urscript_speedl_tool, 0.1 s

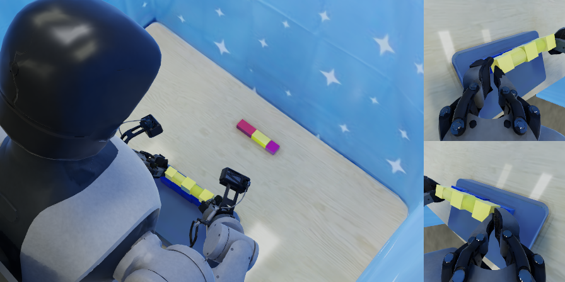R 0 1258 515, -17 68 71, 86 46 -24, 0. L -126 1261 605, 74 68 4, 47 -46 -75, 0. Camera 1369, 0 88 48, 100 0 0

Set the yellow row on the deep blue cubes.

speedl(in_tool([-0.034, -0.001, 0.013, -0.02, 0.00, 0.03]), a=5) # right
rq_move(255) # right
speedl(in_tool([-0.022, -0.019, 0.009, -0.07, -0.11, 0.06]), a=5) # left
rq_move(255) # left
